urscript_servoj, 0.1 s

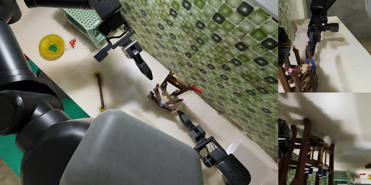R joints -15 -69 53 -108 56 -29 -4, 312 -109 69, 26 83 -49, 13 47 87, 0. L joints 80 108 65 -107 -40 -56 10, 308 108 251, -13 -86 -49, 11 48 -87, 0. Camera 160 37 851, 11 10 -99, 67 -74 0
servoj([-0.2667, -1.2016, 0.9317, -1.8766, 0.9791, -0.5002, -0.0767]) # right
rq_move(255) # right
servoj([1.3914, 1.8832, 1.1364, -1.8644, -0.6896, -0.9739, 0.1685]) # left
rq_move(255) # left

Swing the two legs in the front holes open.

servoj([-0.3017, -1.0980, 0.9024, -1.7272, 1.0636, -0.6502, -0.1112]) # right
servoj([1.5764, 1.9226, 1.0846, -1.8134, -0.8709, -0.7968, 0.3796]) # left
